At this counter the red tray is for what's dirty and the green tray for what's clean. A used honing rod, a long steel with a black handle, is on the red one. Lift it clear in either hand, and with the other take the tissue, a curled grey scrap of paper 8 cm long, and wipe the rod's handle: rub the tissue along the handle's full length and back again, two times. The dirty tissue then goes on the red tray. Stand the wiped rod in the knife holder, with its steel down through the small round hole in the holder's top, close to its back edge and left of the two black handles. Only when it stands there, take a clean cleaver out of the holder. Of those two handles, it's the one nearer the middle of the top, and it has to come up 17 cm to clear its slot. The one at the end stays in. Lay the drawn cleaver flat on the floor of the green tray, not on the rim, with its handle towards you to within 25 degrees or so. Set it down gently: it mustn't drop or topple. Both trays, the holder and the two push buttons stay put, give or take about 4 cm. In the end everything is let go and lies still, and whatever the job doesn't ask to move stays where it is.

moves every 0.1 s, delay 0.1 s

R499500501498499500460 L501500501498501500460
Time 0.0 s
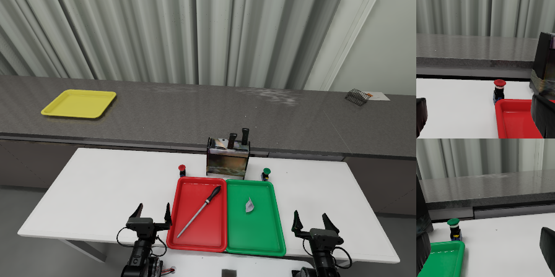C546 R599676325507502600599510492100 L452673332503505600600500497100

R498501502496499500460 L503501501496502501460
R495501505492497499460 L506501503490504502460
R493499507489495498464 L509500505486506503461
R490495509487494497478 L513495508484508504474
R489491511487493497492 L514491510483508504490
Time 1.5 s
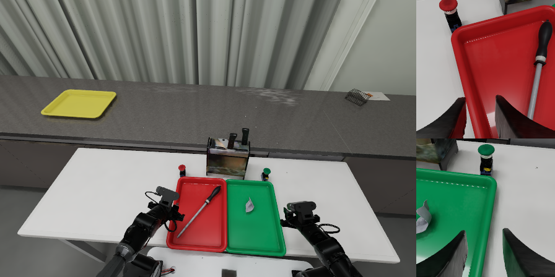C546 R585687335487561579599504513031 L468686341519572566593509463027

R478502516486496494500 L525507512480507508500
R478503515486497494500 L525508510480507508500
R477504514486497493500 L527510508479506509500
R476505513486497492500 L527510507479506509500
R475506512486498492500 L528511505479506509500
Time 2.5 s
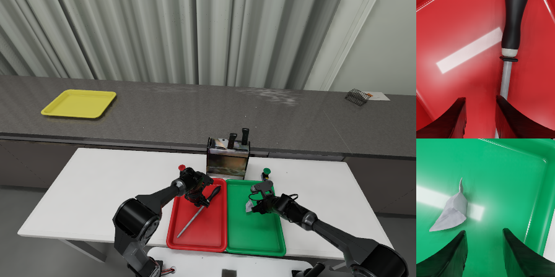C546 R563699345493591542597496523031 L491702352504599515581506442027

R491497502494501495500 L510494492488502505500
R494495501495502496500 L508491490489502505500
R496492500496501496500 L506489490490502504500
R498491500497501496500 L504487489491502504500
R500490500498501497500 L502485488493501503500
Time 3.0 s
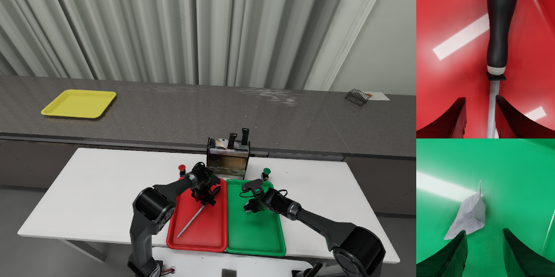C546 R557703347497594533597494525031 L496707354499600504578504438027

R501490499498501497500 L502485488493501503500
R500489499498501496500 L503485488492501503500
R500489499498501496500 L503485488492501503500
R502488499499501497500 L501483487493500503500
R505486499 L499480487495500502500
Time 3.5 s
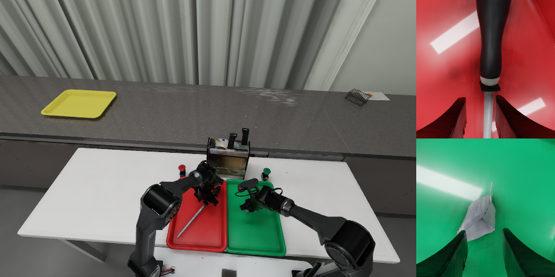C546 R554705348499596530596493526031 L499710355496600499577502436027

R507485498 L497479487496500502500
R507485498 L497478487496499502500
R507485498 L497478487496499502500
R507485498 L497478487496499502500
R506486498 L496481487496499501500
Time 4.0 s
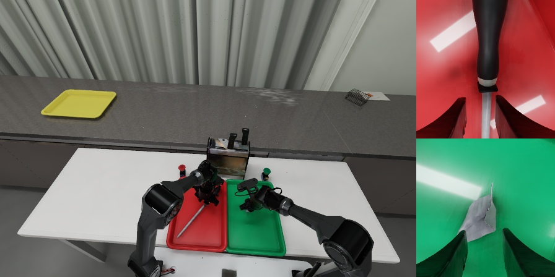C546 R554704347500596529597493525031 L499709355495600498577502436027

R505490499 L496486489497499501500
R504495499 L496492491497499502500
R502498500 L496497494
L498499496
hold
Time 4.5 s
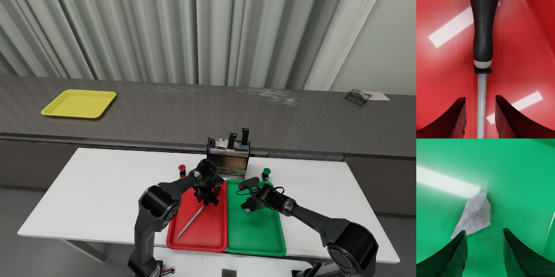C546 R555701347501596529597492524031 L498705352494600495578501437027

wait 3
R500505504 L500506502499501501500
R499509507 L501511502498501501500
R498515509501500500500 L501517502496500502500
R498517510 L500520501495500503500
R498517509 L500519501496501503500
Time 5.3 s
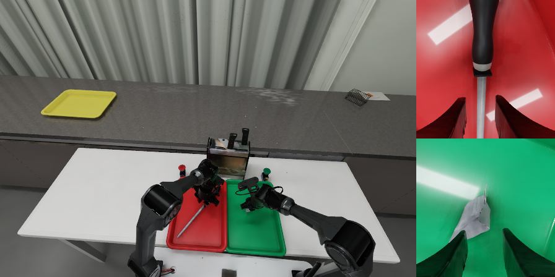C546 R555703348501595530596491525031 L499707352493599493578501437027

R500516506 L500516501496501503500
R501515504 L500514501497500502500
R502512503 L499510500
R502511502 L499509499498500502500
R502512502 L499510499497500502500
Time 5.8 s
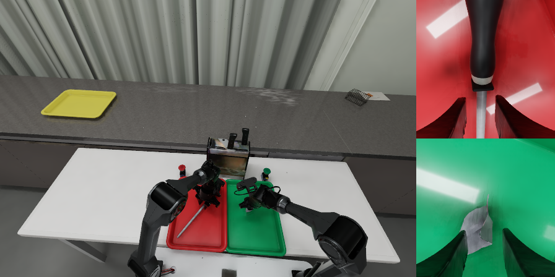C546 R554707351501595531596491525031 L499712353490599490578501437027

R502513502 L499511499497500502500
R502512502 L498509499497500502500
R502509501 L498506499
R502507500 L498504498
R502506499 L498503498
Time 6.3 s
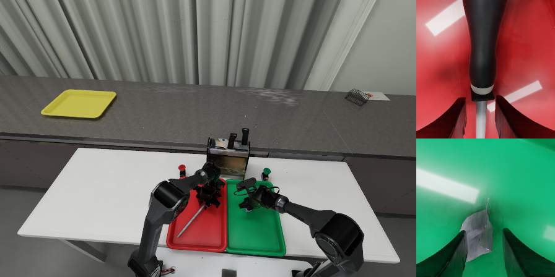C546 R554710352501595531596491525031 L499714353489599488578501437027

R502505499 L498503498
R501504499 L498503498
R501502500 L498502498
L498501499
hold
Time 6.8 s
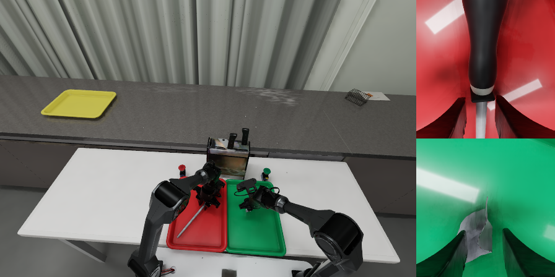C546 R555711352501595530597491524031 L499715353488598487578501437027

hold
hold
R500500500501500500470 L500501499500501500472
R500500500501500500470 L500500499500501500472
R499500500500500500485 L500500500500501500487
L499500500500500500491
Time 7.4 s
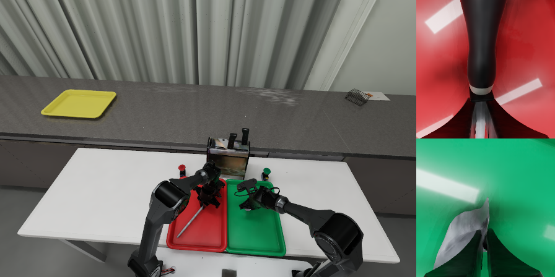C546 R555711352501595531597491524002 L499715353488598487577501437009

L499500500500500500491
L500500500500500500491
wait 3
R499497500 L500498500501500499491
R500494500 L500495500
R500484499 L500485500505500497491
R500476499 L500474500507500495491
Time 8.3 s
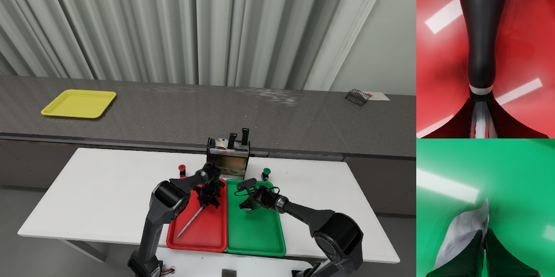C546 R555710352502595530596491524001 L499714352488598487577501436009

R499468499500502502500 L502462504511500491491
R498465499500504505500 L504455507514499488491
R495468500499507509500 L505453510515497484491
R493471501498510513500 L506453513515495482491
R489473503497512516500 L508458514514494479491
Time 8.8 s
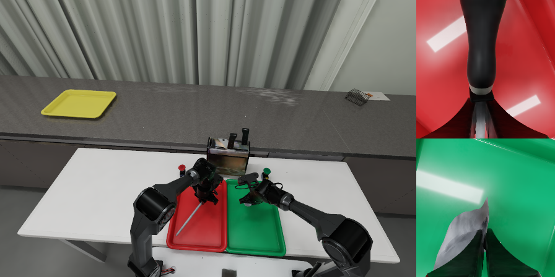C546 R553699352498595530598496520001 L498699352500600499578499438009

R487473504497514518500 L510463514513493478491
R484472504497515520500 L514471515512492477491
R482471505496515521500 L517475516511491477491
R480470505496516522500 L520479517510491477491
R479470506496516522500 L521480519510490476491
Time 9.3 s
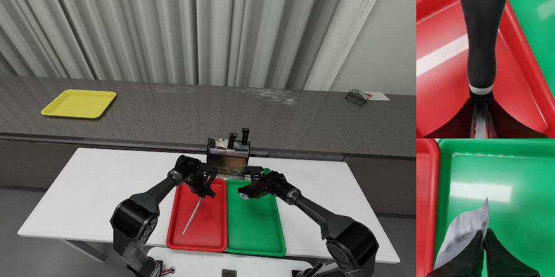C546 R547690354481594528598519501001 L499687353525596509582484445009

R479469506496516522500 L522478521511490476491
R479468507497516523500 L522475523512489476491
R479466507497516523500 L521471524513488477491
R479465507497516524500 L519468525513487477491
R479463509497517524500 L518467525513486477491
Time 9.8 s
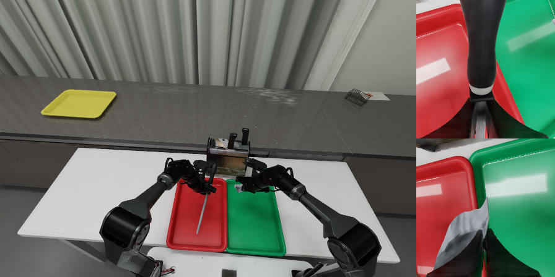C546 R540681356464589528588543480001 L504682355548586518580465452009

R480461510497517524500 L517467525513486477491
R479460511497517525500 L517468525512485477491
R478459512498517526500 L517470525512484478491
R478460512498516525500 L518472525512484479491
R479462513499515523500 L517474524511485482491
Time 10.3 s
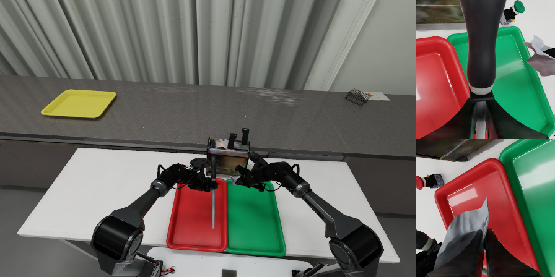C546 R533671359448580532569561460001 L509675358565569532575449459009

R482465512500513520500 L514477522510486485491
R484468511500511518500 L512479519508488488491
R485471509501509516500 L509482517507489490491
R486473508501508515500 L508483516506490492491
R487475508501507513500 L506484514505490493491
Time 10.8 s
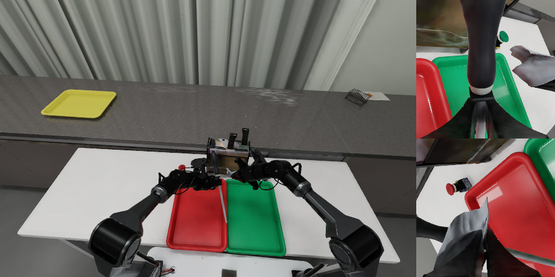C546 R528665362441571537551569449001 L514672360570557544571441462009

R488475507501506513500 L506484513505491493491
R490478507502505511500 L504485512504492494491
R490479507502505511500 L503486512504493495491
R489478507502506511500 L504486511503493495491
R490479507502505511500 L503486510503493495491
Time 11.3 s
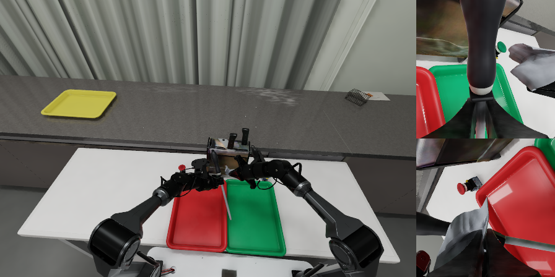C546 R526662363438568539544572446001 L516671362569553549571440464009

R491481506502504509500 L502487509503494496491
R493482506502504508500 L501487509503495497491
R494483505502503507500 L501488509502496497491
R495484505502503507500 L501488509502496497491
R495485505503503507500 L501488509503497497491
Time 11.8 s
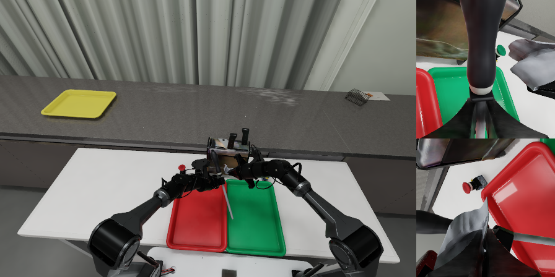C546 R525660363436566540541573445001 L516671362569552551571439466009

R496488505502502505500 L501488508502497497491
R497491503502501504500 L501490506502498498491
R499494501 L501493504
R500497500 L500496501
hold
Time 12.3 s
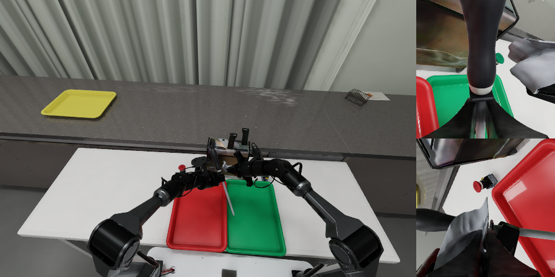C546 R523658365434561543536576446001 L516668364568549554571438466009

hold
hold
hold
hold
hold
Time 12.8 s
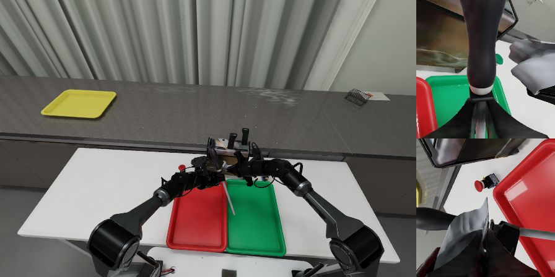C546 R523657365434561543536577446001 L516668364568549554571438467009

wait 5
R497505502500501500500
R494510503
R493513502
R491514499
R488504504
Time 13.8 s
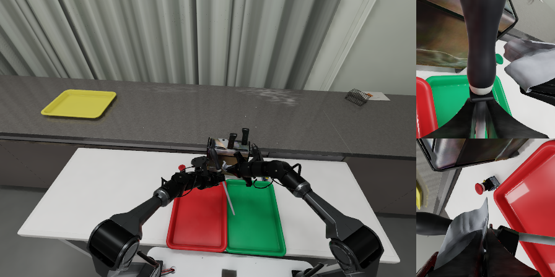C546 R523659365434560545534577446001 L516668364568549554571438467009

R486493511
R484483518
R483479519
R485477518
R488475517500499498500
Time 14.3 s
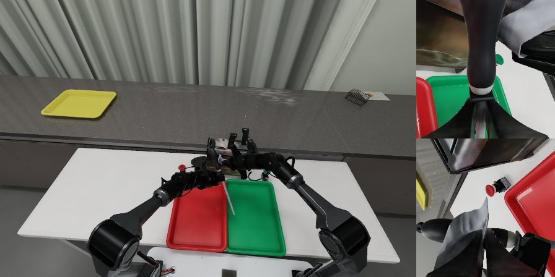C546 R518654372434560545533577446000 L516667364568549555571438467009

R488475517 L502501499
R488474516 L503501498
R486481513 L503501498
R486487510 L503501498
R489493505
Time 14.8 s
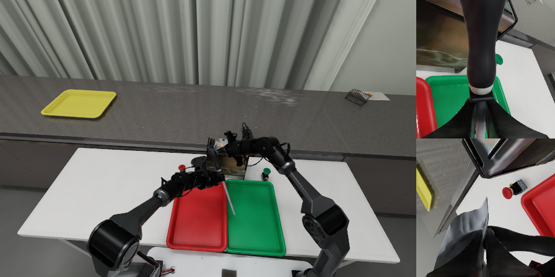C546 R514645381434560545534577446000 L516667364568549554571438467009

R492496501 L499501502
R498503492 L499501502
R504508486 L499501502
R510515479 L499500502
R514518474
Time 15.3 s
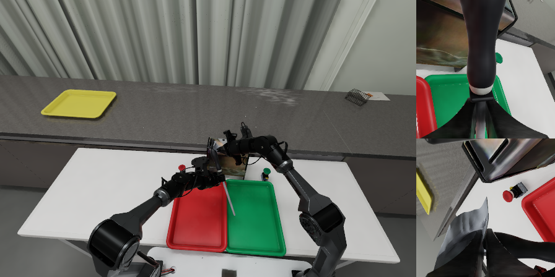C546 R514647382435561546533577445000 L517668364569549554571438467009

R512523471 L499499501
R508526472 L499499501
R505526474 L499499501
R504523476
R505518479
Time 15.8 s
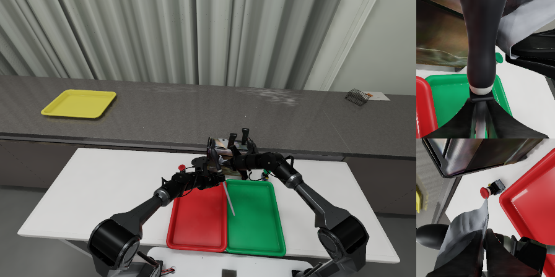C546 R520658371435562544535576445000 L517668364568549554571438466009

R506515480
R503510485
R500505490
R492492502
R487482512
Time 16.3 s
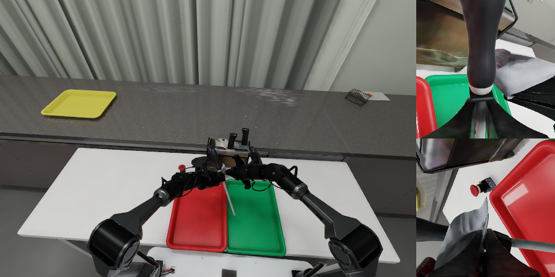C546 R522662365435561545534577446000 L517668364568549554571438467009

R483475518
R482476519 L501500498
R485477518 L501499498
R488476518 L501500499
R489475517 L503500497
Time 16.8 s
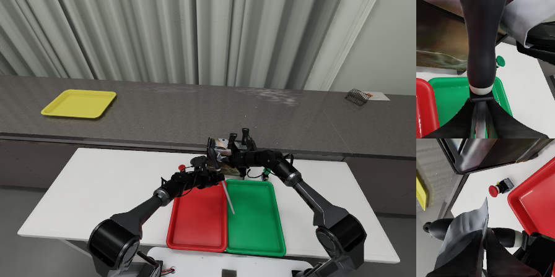C546 R517652374434560545534577447000 L516668365567549556572438468009

R489475517 L504500496
R487482513 L504500496
R487488511 L502500497
R490494506
R492496502 L498500502
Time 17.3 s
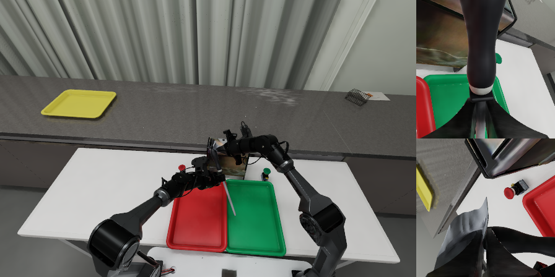C546 R513645382434561545534577446000 L517668363569549554570437467009

R498503493 L498500502
R504509486 L498500502
R510516479 L498500502
R514520473 L498500502
R512525471 L499499502
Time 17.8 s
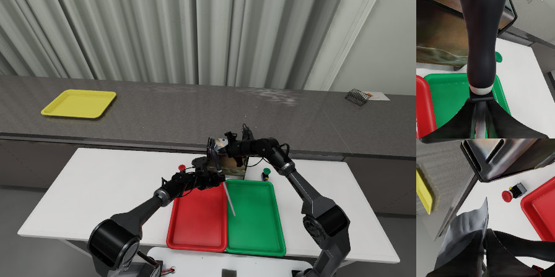C546 R516647380435560547533577446000 L517668363569549553571437467009

R508526473 L499499502
R502517481
R500511485
R500509486
R500510486
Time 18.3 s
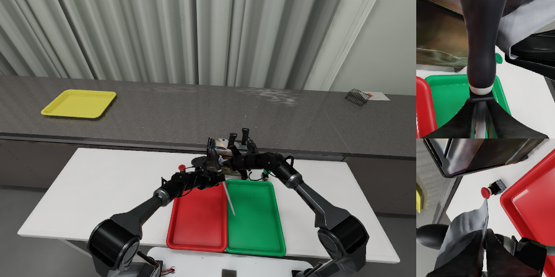C546 R520657371435562545535576445000 L517668364569549554571438467009

R499509487
R498505491
R498504492
R499505491
R500505490
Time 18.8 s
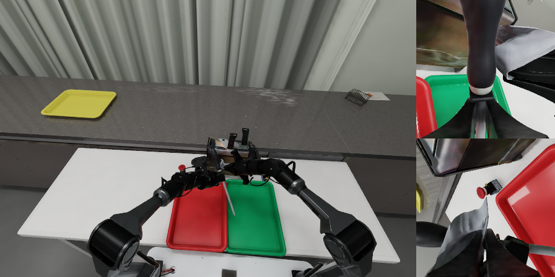C546 R521660368435561546534577446000 L517668364568549554571438467009

R500506490
R500506490
R499505491
R498502493
R497500495
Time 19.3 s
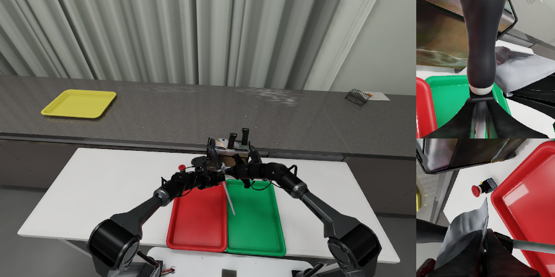C546 R522662366435561545534577446000 L516667364568549554571438467009

R497500496
R497500497
R497500497
R497500497
R498500498
R498500499
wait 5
R503497501
R506493501
R512488498500500498500 L498497503502501500491
R518482495500499497500 L496493507503502500491
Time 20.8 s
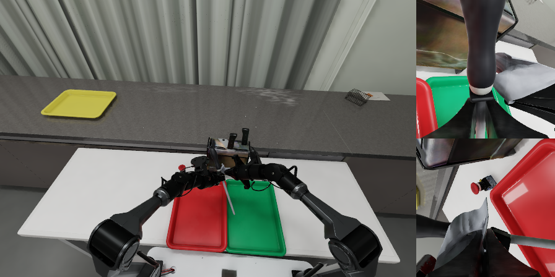C546 R522661364434561544535577446000 L516667364568549555571438467009

R520486489501497494500 L491483515507503500491
R519493483501496491500 L487474523510504501491
R515499483501496491500 L487476523510504502491
R509505484500496490500 L487475524510505503491
R504510483500495489500 L486474525511505503491
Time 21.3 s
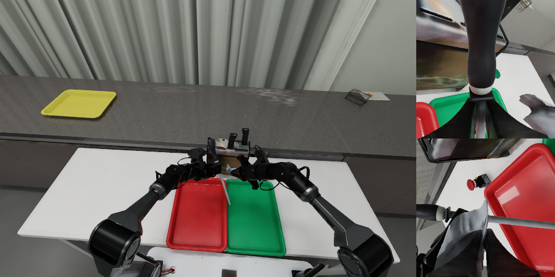C546 R527656359437565543544575451000 L513659371570543557570443457009

R502515483500494487500 L485471527512505503491
R502513488500496490500 L489478520509504502491
R499515491500496490500 L493475519509504502491
R495519493499495489500 L494471521510504502491
R492522493500494487500 L494464524511505502491
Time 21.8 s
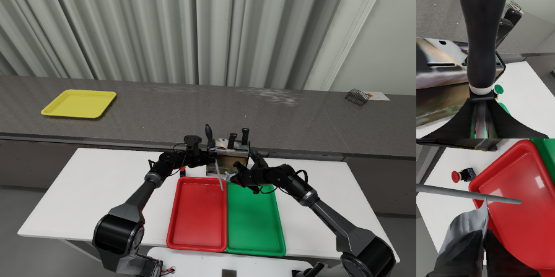C546 R526659353442572539556570456000 L508649380573537557568453444009

R495519496499496489500 L495472518508503501491
R494521499500496489500 L497470515508503501491
R491523501501496488500 L500465514509503500491
R488527501501495486500 L501457515510504499491
R492522502501496489500 L500465512508502498491
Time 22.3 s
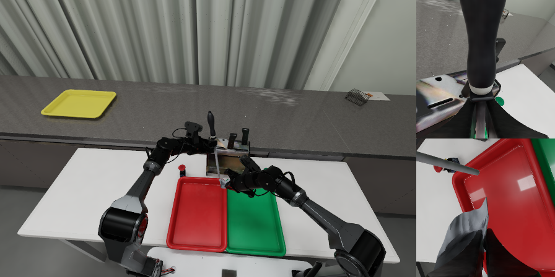C546 R521666350448579534569562462000 L509637386577533555564465432009

R494522503501496489500 L498463511508501497491
R493524504502496487500 L498459512509502497491
R491527504503495486500 L497452513511502497491
R495522504502496488500 L497461510508501496491
R495524504502496487500 L494461512510501497491
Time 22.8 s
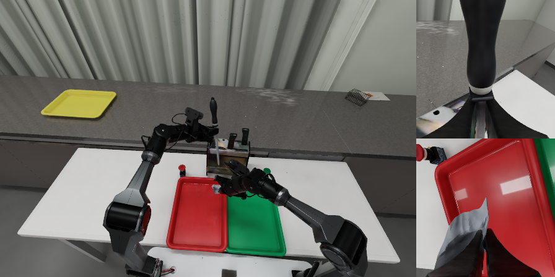C546 R515674349457585531579552469000 L509623389581527552558475423009

R493527504503495485500 L492459517512501498491
R492528503503494484500 L490456519514501499491
R489532503504493482500 L492459524516502500491
R487535503505492481500 L495463529518503501491
R492527504505494484500 L497471525515502499491
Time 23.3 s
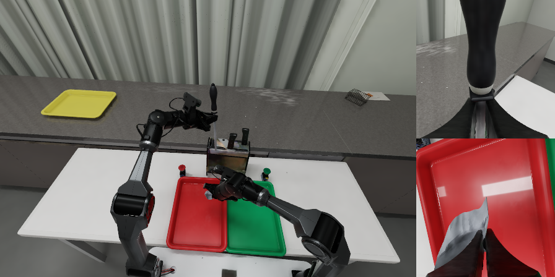C546 R507685349468590529589539478000 L508611395584522549552490415009

R494528504505494484500 L508480524515504498491
R494529504505494483500 L518484523515507498491
R498522505505495485500 L516483518513506496491
R502522505505497487500 L518483510510505494491
R506519506505498489500 L517481505509504493491
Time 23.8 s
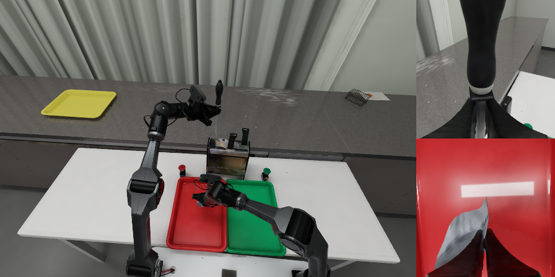C546 R500699347480594529596524489000 L512613405588520542542507409009

R506518507505499490500 L517477503509503492491
R507515508504499493500 L512475500507501492491
R508511509504500495500 L506473499506499492491
R509508509504500496500 L502471498505498491491
R511508508504501495500 L501470499505498491491
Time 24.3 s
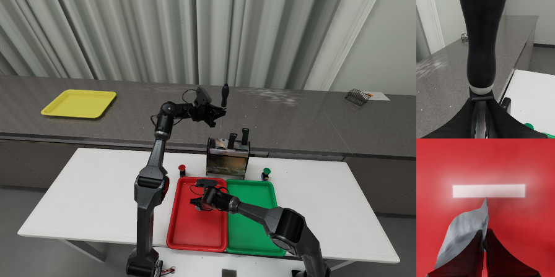C546 R498706347484594529598519492000 L517615406591520537536511407009

R512508507503501495500 L501470499505497491491
R512505507503500495500 L500471499504497491491
R512505507503500495500 L500474500504497492491
R512506507503500495500 L499480500503497494491
R512505507503500495500 L499487500502498497491
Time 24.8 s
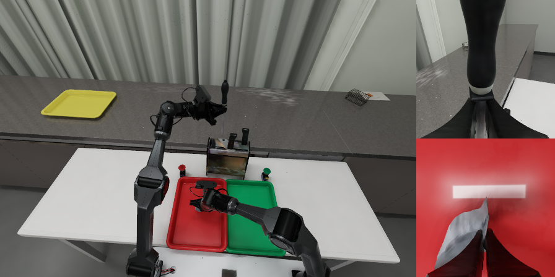C546 R498709347484594529598519492000 L517610406592513538537511408009

R513503507503500495500 L499494501
R513500507504501495500
R513499507504501495500 L500503502
R513498507503501495500 L500506503
R512498506503500495500 L500506503
